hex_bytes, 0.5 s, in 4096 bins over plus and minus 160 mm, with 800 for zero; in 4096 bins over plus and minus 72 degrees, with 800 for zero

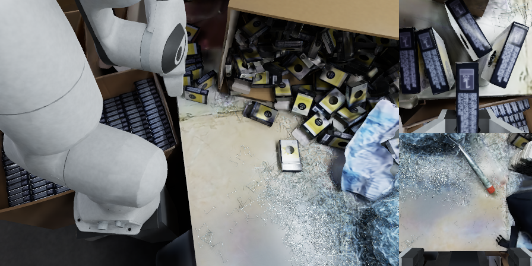R 194 458 -173, -4 100 -1, 14 -1 -99, 78. L -73 676 491, 1 100 0, 10 0 -100, 18. Camera 749, 0 91 41, 100 0 0

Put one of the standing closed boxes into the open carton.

80080080080080080000050A7FC56A7FA7DE774CBE
